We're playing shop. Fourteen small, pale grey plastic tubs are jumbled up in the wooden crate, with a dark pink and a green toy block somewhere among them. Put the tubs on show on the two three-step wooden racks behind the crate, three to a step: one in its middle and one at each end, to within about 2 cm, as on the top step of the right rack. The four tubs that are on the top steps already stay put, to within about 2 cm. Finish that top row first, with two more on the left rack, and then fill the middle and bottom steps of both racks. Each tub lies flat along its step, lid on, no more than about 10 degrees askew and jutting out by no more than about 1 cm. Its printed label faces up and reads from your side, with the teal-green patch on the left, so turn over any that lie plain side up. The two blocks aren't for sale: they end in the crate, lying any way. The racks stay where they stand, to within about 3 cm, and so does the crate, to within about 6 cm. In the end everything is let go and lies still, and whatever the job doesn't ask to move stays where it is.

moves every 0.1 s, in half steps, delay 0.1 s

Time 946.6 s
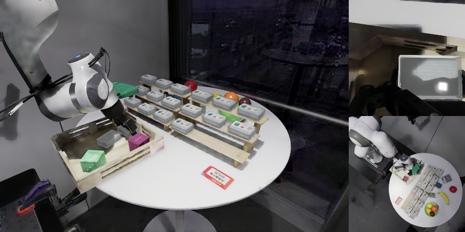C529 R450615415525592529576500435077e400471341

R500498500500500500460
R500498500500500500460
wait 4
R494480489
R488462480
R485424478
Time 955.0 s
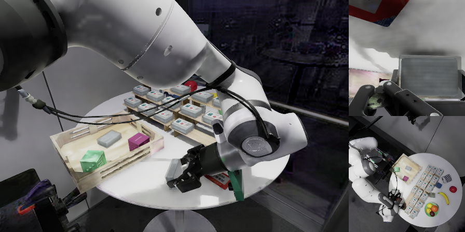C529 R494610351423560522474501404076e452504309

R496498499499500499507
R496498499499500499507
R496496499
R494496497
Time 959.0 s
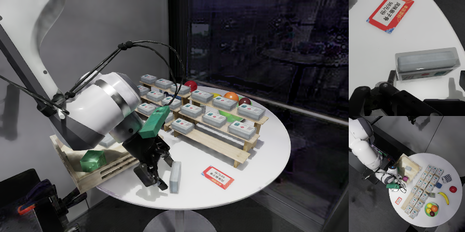C529 R497610347564575483475500403083e408466326

R534500511489502462500
R531502511491502469500
R533500506494502477500
R534498505497502483500
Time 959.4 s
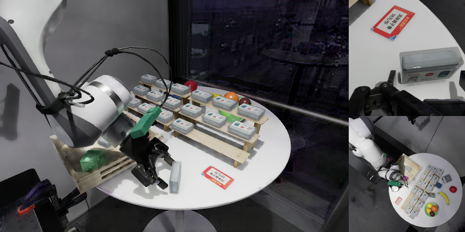C529 R497611348573566480474499404083e407467329

R534496505497500486500
R534496505498500487500
R534496505498500487500
R528500508498500490500
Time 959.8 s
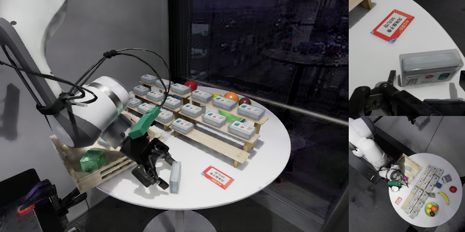C529 R498610348574564479474499404083e407467330

R524502509
R519504510
R511504505
R507502501
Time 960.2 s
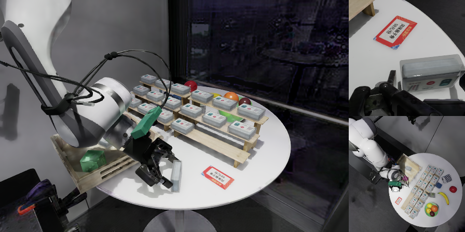C529 R501610349577561479474500403083e408469332

hold
R497498497
R497496497
R496496496
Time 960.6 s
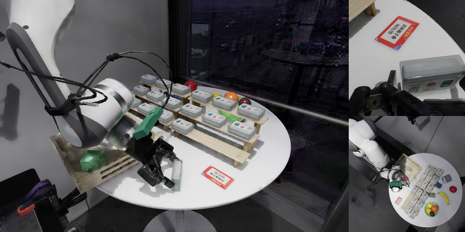C529 R502611349577560479474499403083e409469333

R496496496
R497496497
R496496499
R494496500
R494496500
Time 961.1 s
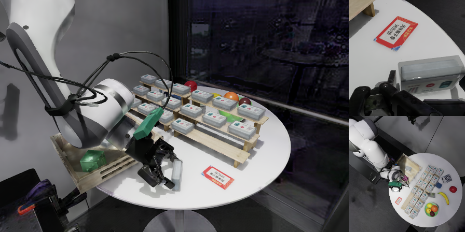C529 R502611349577560479474499404083e409469333

R494496500501500501460
R496496499501500501460
R496496499501500501460
R496498499501500501460
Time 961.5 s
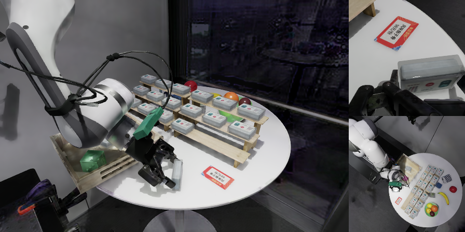C529 R502611349577561479474500404078e409469333

R496496499501500501460
R496498499501500501460
R496498499
R497498497
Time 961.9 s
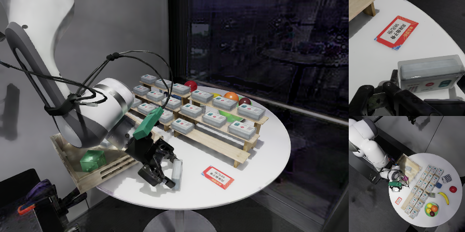C529 R501610349576561479474500404078e409469332

hold
hold
R500482503
R499466504
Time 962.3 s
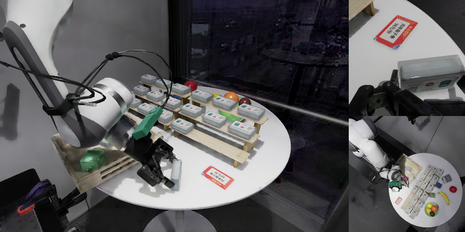C529 R501610349576561479474500404077e408468331

R499456507502500507490
R497452506505500515490
R502456507509502531490
R509460508512502539490
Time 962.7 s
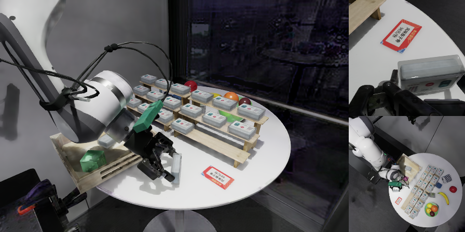C529 R501606351574565482475502403077e406466327

R517468514514504544490
R527476521514504544490
R529486522511504541490
R527496524506504539490
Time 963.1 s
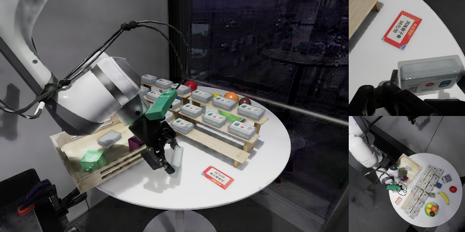C529 R501600352557581486472503404077e405463320

R522504524504506540490
R516506527502506544490
R519504532498514551490
R516506529495514543490
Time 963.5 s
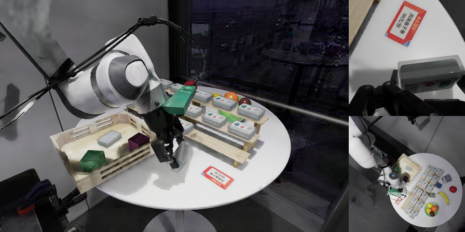C529 R503598354535593487467500405077e406463319

R521504542495518551490
R527510556495538554490
R534516569494558561490
R550520584504582540490
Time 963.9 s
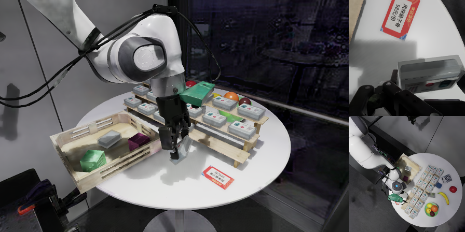C529 R503593356514597483456490411077e408464320

R558526595512600517490
R554536591525608494490
R540534580534608482490
R528526566543602478490
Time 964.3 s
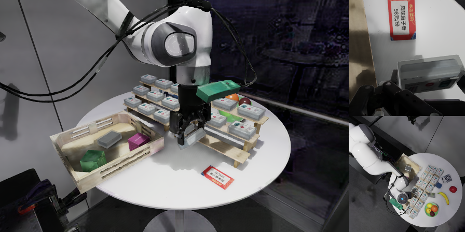C529 R511592366502599488421494440077e416470325

R518518553549598475490
R505514544553590482490
R495508537555586486490
R491504533556580493490
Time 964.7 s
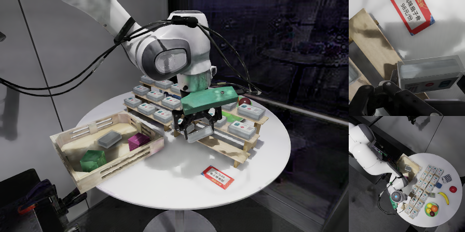C529 R518592374517598512402518490077e415469324

R491504533557576496490
R494506533555568503490
R495510531551562508490
R499514530547552512490
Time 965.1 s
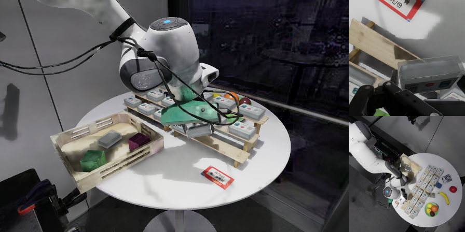C529 R518591377528591531407518531077e414468322

R503516528544546512490
R505520530540540513490
R508526530538536515490
R509534539537534516490
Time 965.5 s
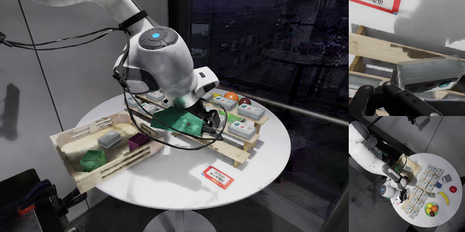C529 R518590379532585541414507551077e415467320

R514540546537532519490
R524548550531526516490
R532558553526520514490
R539564552517512511490
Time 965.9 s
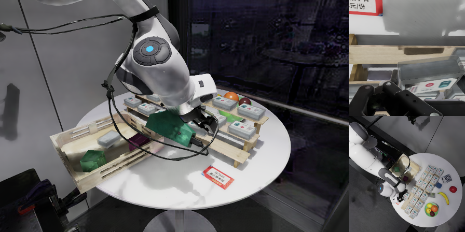C529 R518590381533581549423493563077e417468318

R543568547513506510490
R540568547510504507490
R536566546509504505490
R529560545509504505490
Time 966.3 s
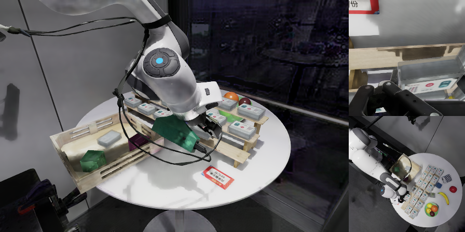C529 R523595384533580551425489565077e423472320

R522556543507504504490
R516548538507504504490
R512542534506504503490
R509538531504504504490
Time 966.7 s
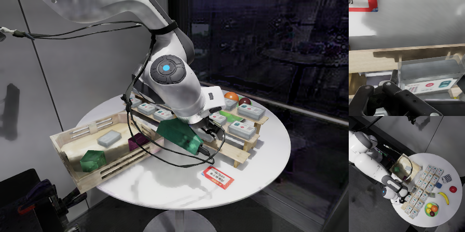C529 R524598386533579552425489565077e426475321

R509534528504504504490
R508534527504504504490
R506536528504502504490
R506536525504502504490
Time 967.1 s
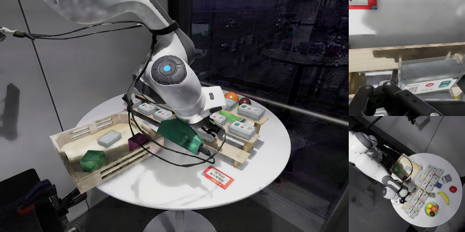C529 R525598387533579552425488565077e427475321

R505534518
R502526510
R500514503
hold
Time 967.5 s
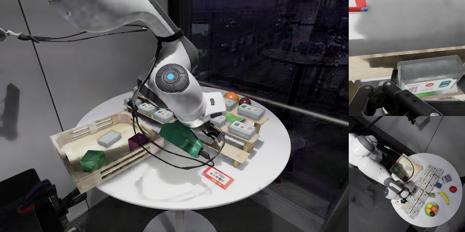C529 R526603390532579553426486566077e430479322

R497492497
R497488497
R496490496
R493490496
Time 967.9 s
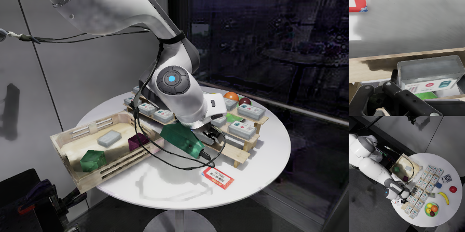C529 R526603390532579553426486566077e430479323

R493492496
R493492496
R493492496
R493496496
R491498495
R490502496
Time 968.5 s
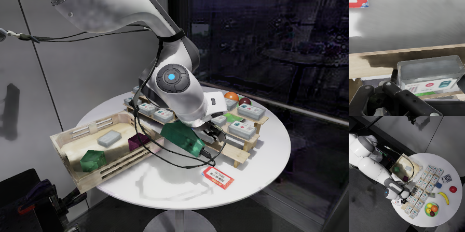C529 R526602390533578553426486566077e430479322

R493502496
R494502497
hold
hold
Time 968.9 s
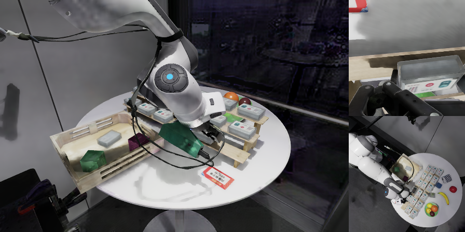C529 R525602389532579553426486566077e429478322

hold
hold
R501498501501502501514
R501498501501502501506
R501500501501502501506
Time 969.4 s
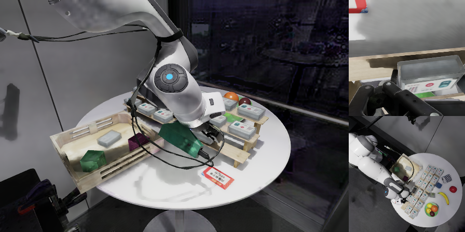C529 R525602389532579553426486566079e429478322

R501500501
hold
hold
hold
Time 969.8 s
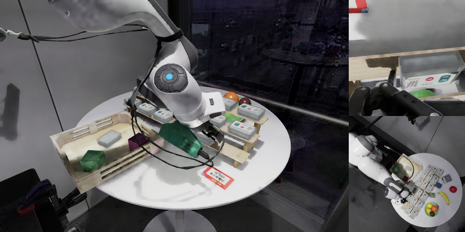C529 R525602389532579553426486566083e429478322

hold
hold
hold
hold
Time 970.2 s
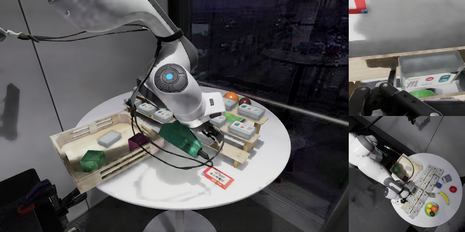C529 R525602389532579553426486566083e429478322

R496480499
R489460497
R474442489499502504500
R459434482499504510500
R429446482498510523500
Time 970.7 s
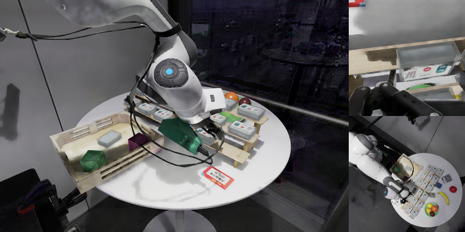C529 R525598389532578554428484567083e427476322

R404462485498516531500
R384480488495522543500
R377492492494526547500
R373496494491534555500
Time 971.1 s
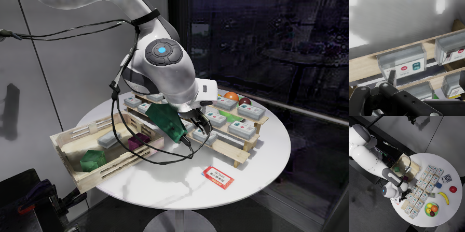C529 R511592389522583551442469575083e416468321

R405498492492528543500
R401496493490534548500
R394496492487540557500
R378496494483550570500
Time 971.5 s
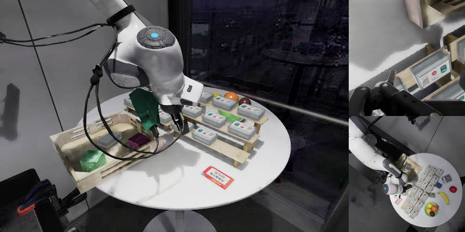C529 R498592390509588547463459584083e409465320

R370492497477556573500
R368490498473558571500
R368492498467556569500
R368494498463556564500
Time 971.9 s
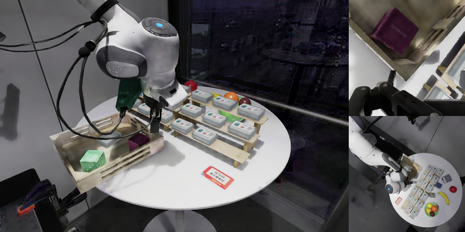C529 R478591391485591540507461592083e403462319

R368496498461550557500
R368498498461546552500
R383502498467536540500
R397504495471528530500
